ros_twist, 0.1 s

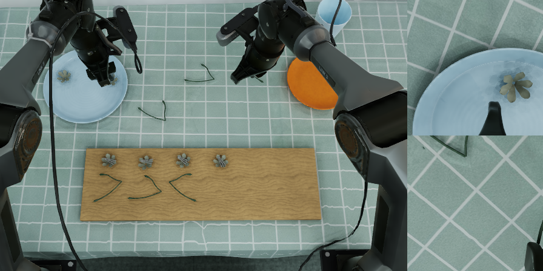R 416 -122 71, 11 9 -99, 64 -77 0, 2. L 430 186 69, 3 -7 -100, -95 -32 -1, 43. Camera -2 10 847, 34 -3 -94, -3 -100 2

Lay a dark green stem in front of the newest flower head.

right_twist: {linear: {x: -0.141, y: 0.022, z: -0.004}, angular: {x: 0.01, y: 0.03, z: 0.15}}
right_gripper: {position: 0.000}
left_twist: {linear: {x: -0.007, y: 0.001, z: -0.085}, angular: {x: 0.00, y: 0.00, z: 0.00}}
left_gripper: {position: 0.043}
